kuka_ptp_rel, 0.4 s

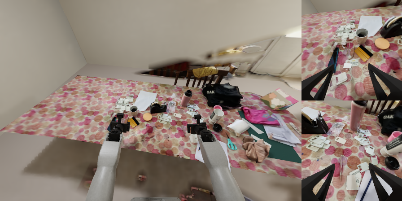R joints 6 -9 0 97 -1 -41 1, 594 -286 145, 77 -6 -64, 3 -99 12, 89. L joints -6 7 0 -98 0 40 1, 598 277 160, 79 5 -61, -2 -99 -12, 89. Torso joints -135. Base. Camera 156 61 882, 69 -1 -72, 0 -100 1

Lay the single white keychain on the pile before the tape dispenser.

SET_base({forward 18.6, left 8.4, turn_left 0.00})
